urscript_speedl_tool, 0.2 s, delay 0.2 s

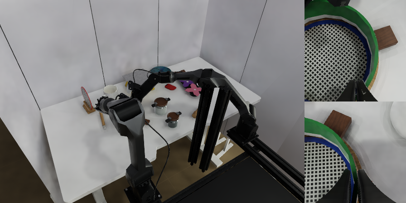R -127 795 890, -66 75 -8, -12 0 99, 6. L -117 774 758, 37 82 44, 77 -1 -64, 0. Camera 848, 0 66 75, 100 0 0

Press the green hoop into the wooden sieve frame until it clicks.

speedl(in_tool([-0.013, 0.004, 0.020, 0.04, -0.01, 0.02]), a=5) # right
rq_move(255) # right
speedl(in_tool([-0.016, 0.003, 0.022, 0.00, 0.00, 0.00]), a=5) # left
rq_move(255) # left
